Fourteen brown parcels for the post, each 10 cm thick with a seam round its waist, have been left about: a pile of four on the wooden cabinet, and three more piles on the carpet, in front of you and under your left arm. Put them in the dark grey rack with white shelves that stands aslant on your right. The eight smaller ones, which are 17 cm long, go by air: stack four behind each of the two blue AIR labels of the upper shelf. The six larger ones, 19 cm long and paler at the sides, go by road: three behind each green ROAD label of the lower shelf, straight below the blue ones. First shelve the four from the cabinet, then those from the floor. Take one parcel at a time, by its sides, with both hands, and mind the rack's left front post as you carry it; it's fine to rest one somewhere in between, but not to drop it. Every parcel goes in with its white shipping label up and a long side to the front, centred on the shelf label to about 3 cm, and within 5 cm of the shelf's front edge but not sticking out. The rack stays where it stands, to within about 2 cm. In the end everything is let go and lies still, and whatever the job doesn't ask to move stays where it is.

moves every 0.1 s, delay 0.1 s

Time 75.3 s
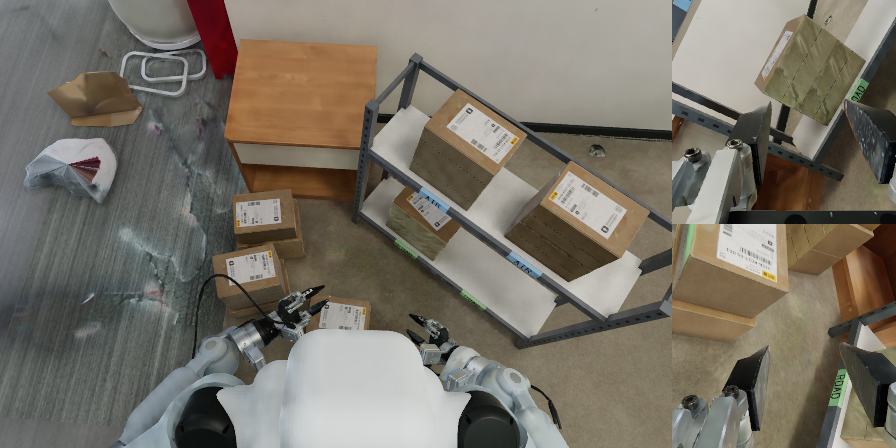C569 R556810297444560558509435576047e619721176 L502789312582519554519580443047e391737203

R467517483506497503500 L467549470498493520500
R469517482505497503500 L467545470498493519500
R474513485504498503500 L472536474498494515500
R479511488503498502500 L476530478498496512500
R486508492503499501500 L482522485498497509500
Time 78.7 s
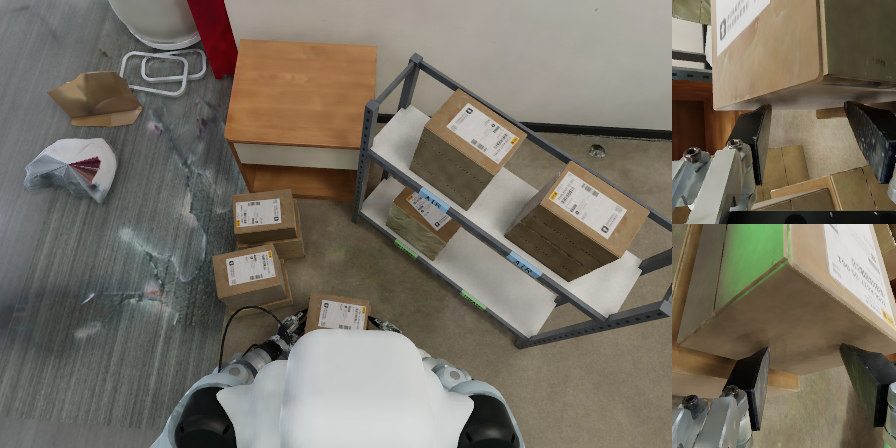C569 R530838300438550561507426567047e604751184 L488837306555553564489581442047e403746195

R494490500 L509490499e503500496
R495495499 L509494498
R495495499 L509494498
R495495500 L509494499
R495495500 L509494499
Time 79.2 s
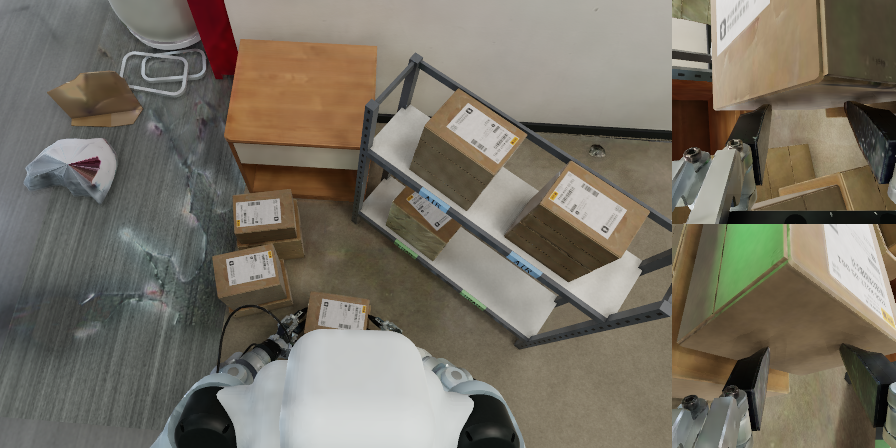C569 R530835301438550561507426567047e605749183 L488835306555553564489581442047e403745194

R495495499 L509495498
R495495499 L509495498
R495496500 L509495499
R495496500 L509495498
R495496499 L509495498
R495496499 L509495498
R495496500 L509495498
R495496499 L509495498
R495496499 L509495498
R495496499 L509495498
R496488505 L509487504
R496481510 L510480509500502497500
R497466520 L511465520501503496500
R498456527501499503500 L512455527501504496500
R498444535503498503500 L513443535502505496500
R498439538503498502500 L514437538502506496500
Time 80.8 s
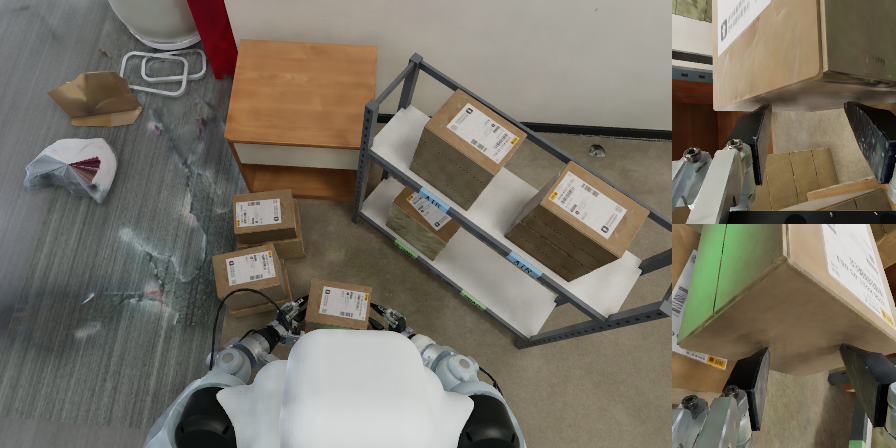C569 R531823309437549560508427568047e608749186 L489823315558553561490580441047e400745199

R498435540502498502500 L513433539502506496500
R497434538502498503500 L513432538502506496500
R496433537503498503500 L512431537503506496500
R495433535503497503500 L512431536503506496500
R495431532503497504500 L511431533502506496500
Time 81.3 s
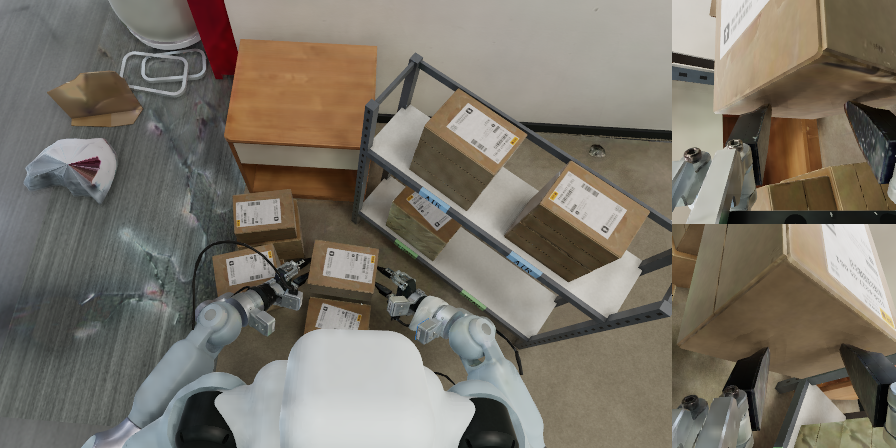C569 R533795328435548559509427568047e615754199 L492795334565551556489580441047e394749215

R495431529503497504500 L511430531502506496500
R494430526503497504500 L511429528502507496500
R494429524503497504500 L511428526503507496500
R494428519503497504500 L512428523503507497500
R495428515503497504500 L512429520502507497500
